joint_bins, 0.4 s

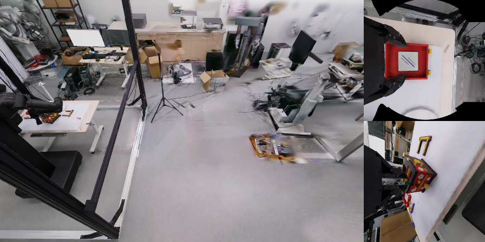R joints -39 -48 94 -133 107 -14 67, 280 -4 154, 62 32 -72, -46 89 -1, 20. L joints -48 38 -59 -60 91 52 32, 517 305 35, 27 1 -96, 5 -100 0, 94. Camera -1253 -1711 1713, 67 -1 -74, -2 -100 0

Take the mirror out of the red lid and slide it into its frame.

128 128 128 128 128 128 128 45 124 117 122 147 118 124 115 220
